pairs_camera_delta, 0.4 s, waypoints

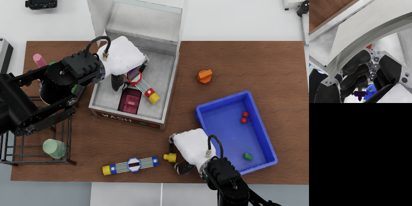R 47 141 926, -64 35 69, -20 -94 29, 23, tips -56 114 185, -63 163 203, -63 120 151, -83 124 141, -103 129 132. L -49 -63 875, 29 48 83, 68 -71 17, 35, tips 36 110 188, 38 181 198, 43 127 147, 64 131 139, 85 135 132. Camera 976, -3 -26 -96

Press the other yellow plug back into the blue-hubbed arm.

R: position x=+0 y=+0 z=+1 rotation rx=-0.2 ry=+0.0 rz=+0.0 grip=-23 index index_x=+0 index_y=+0 index_z=+0 | L: position x=+0 y=-2 z=+0 rotation rx=+0.7 ry=+3.9 rz=+13.7 grip=-35 thumb thumb_x=+0 thumb_y=+0 thumb_z=+0 index index_x=+0 index_y=+0 index_z=+0 middle middle_x=+0 middle_y=+0 middle_z=+0
